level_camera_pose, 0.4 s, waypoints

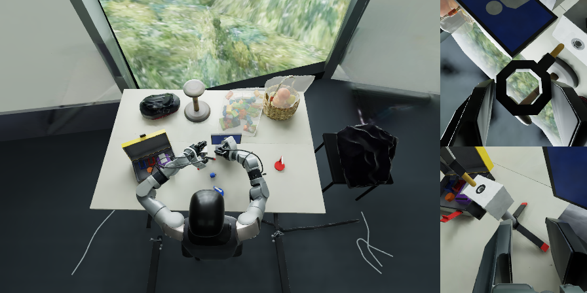R -19 1070 552, -76 44 48, 64 39 66, 27. L -92 998 545, 46 49 74, -69 72 -5, 44. Camera 1193, 0 88 47, 100 0 0
R495767388424544548564539566027 L477749386546549574431572495044

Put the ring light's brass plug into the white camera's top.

R494767389423543546562540567027 L476749388544551574427568495000
